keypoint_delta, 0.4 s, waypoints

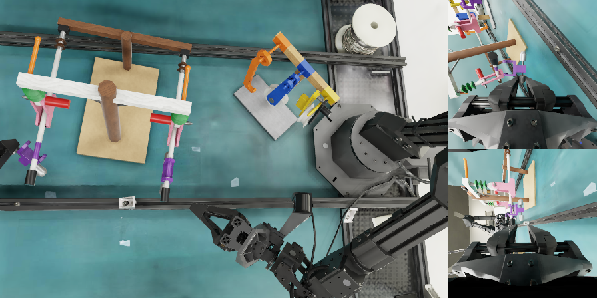R 111 648 45, -76 31 57, 33 94 -6, 26. L -198 674 139, 61 53 60, -49 84 -24, 14. Camera 758, 22 95 22, 98 -22 0

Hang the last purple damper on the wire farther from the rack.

R500500500498496500501504500 L503497498512487500498510494
